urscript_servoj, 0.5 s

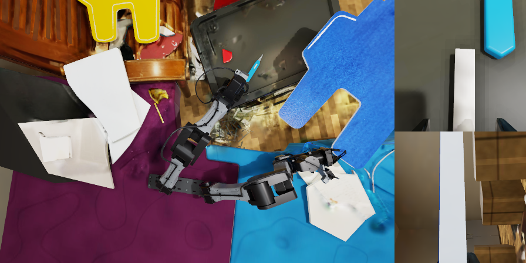R joints -64 130 64 69 8 92, 243 -622 141, 33 -94 4, 6 -3 -100, 10. L joints -29 136 95 -10 -3 -3, 519 -179 11, 58 -25 -77, -41 -91 -1, 37. Camera 217 -74 951, 5 6 -100, 12 -99 -5
servoj([-1.1106, 2.2717, 1.1089, 1.2075, 0.1363, 1.6102]) # right
rq_move(228) # right
servoj([-0.5069, 2.3689, 1.6514, -0.1713, -0.0550, -0.0545]) # left
rq_move(159) # left

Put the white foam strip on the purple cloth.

rq_move(255) # right
servoj([-0.5097, 2.5050, 1.7741, -0.1640, -0.0474, -0.0532]) # left
rq_move(158) # left
